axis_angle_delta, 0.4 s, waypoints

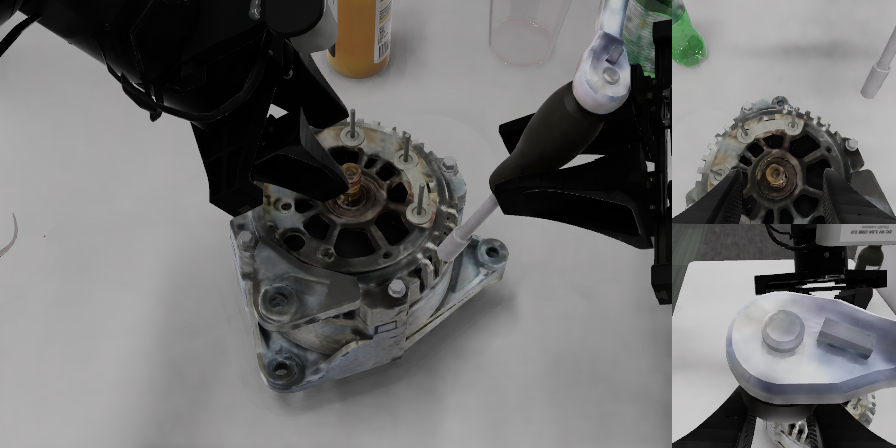R 311 -86 272, 14 91 -39, 99 -13 5, 25. L 379 16 195, 3 -61 -79, -100 -4 -1, 43. Camera 3 -2 703, 54 2 -84, 2 -100 -1

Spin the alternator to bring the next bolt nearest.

right position: 0.2 0.1 -0.3; rotation: 0.61 0.09 0.79 0.6; gripper: 0.0
left position: 0.5 -0.6 -2.3; rotation: -0.16 -0.24 0.96 0.5; gripper: 4.4
